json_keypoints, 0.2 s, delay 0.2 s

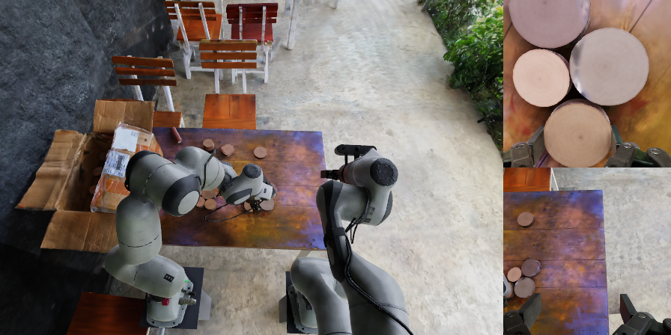R 350 -345 385, 46 -1 -89, 0 -100 1, 88. L 371 -29 13, 0 0 -100, -82 -57 0, 70. Camera -149 -35 1277, 50 1 -86, 4 -100 1
{"right": {"points": [295.0, -343.9, 491.9, 349.9, -290.9, 384.8, 349.7, -398.5, 385.5]}, "left": {"points": [370.9, -28.1, 132.9, 333.5, -54.2, 13.1, 407.9, -3.2, 12.7]}}

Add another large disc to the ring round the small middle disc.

{"right": {"points": [295.0, -343.9, 491.9, 349.9, -290.8, 384.8, 349.7, -398.5, 385.5]}, "left": {"points": [372.7, -26.4, 135.5, 352.3, -40.4, 15.5, 392.9, -12.5, 15.5]}}
